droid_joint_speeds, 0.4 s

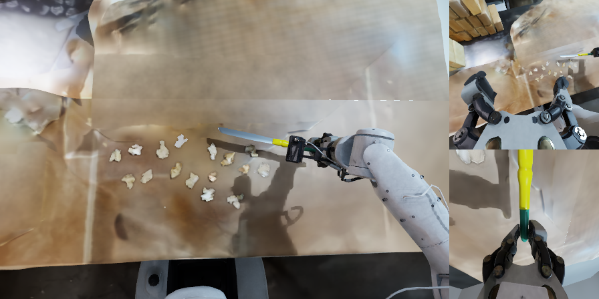R joints -5 -20 4 -100 -32 -44 59, 444 -333 72, 23 13 -96, 96 -18 21, 17. L joints 10 15 -64 -122 -27 12 -70, 360 344 486, 77 -23 -59, -28 -96 1, 120. Camera 294 -5 877, 19 -8 -98, -2 -100 8

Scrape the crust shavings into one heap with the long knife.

[-0.02, 0.52, -0.07, -0.52, 0.97, 0.88, 0.48, 1.00, 0.00, 0.00, 0.00, 0.00, 0.00, 0.00, 0.00, 0.00]
